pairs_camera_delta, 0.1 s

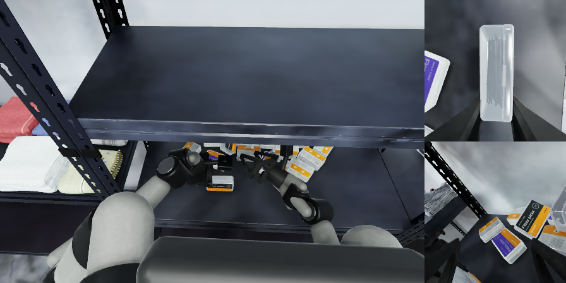R 121 45 793, -66 -53 53, 66 -8 75, 78. L -8 129 814, 39 55 73, -4 81 -59, 29. Camera 783, -1 -63 -78

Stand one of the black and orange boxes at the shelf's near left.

R: position x=+0 y=+0 z=+2 rotation rx=-0.3 ry=+0.0 rz=-0.6 grip=+1 | L: position x=-12 y=+15 z=+18 rotation rx=-0.8 ry=-0.7 rz=-0.5 grip=-29
